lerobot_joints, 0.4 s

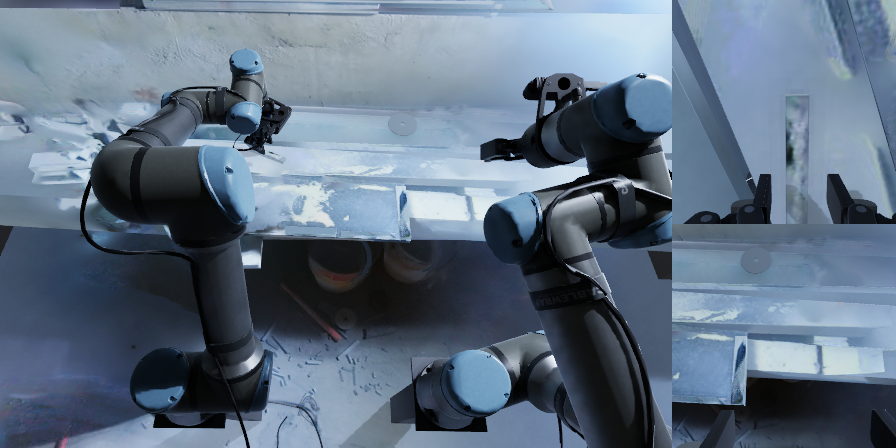R joints -73 -54 -111 -78 84 14, 373 -358 435, 48 2 -88, 2 -100 -1, 87. L joints -89 -123 -86 -60 91 116, 682 187 83, 0 0 -100, -91 41 0, 40. Camera -92 -35 1033, 47 0 -88, 1 -100 0
{"right_j1.pos": -73.1, "right_j2.pos": -54.3, "right_j3.pos": -110.8, "right_j4.pos": -78.2, "right_j5.pos": 84.1, "right_j6.pos": 14.0, "right_grip.pos": 99, "left_j1.pos": -88.6, "left_j2.pos": -123.1, "left_j3.pos": -86.0, "left_j4.pos": -59.5, "left_j5.pos": 90.8, "left_j6.pos": 115.7, "left_grip.pos": 46}

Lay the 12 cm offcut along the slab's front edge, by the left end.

{"right_j1.pos": -73.1, "right_j2.pos": -54.3, "right_j3.pos": -110.8, "right_j4.pos": -78.2, "right_j5.pos": 84.1, "right_j6.pos": 14.0, "right_grip.pos": 100, "left_j1.pos": -88.5, "left_j2.pos": -124.9, "left_j3.pos": -87.3, "left_j4.pos": -56.5, "left_j5.pos": 90.8, "left_j6.pos": 115.7, "left_grip.pos": 46}
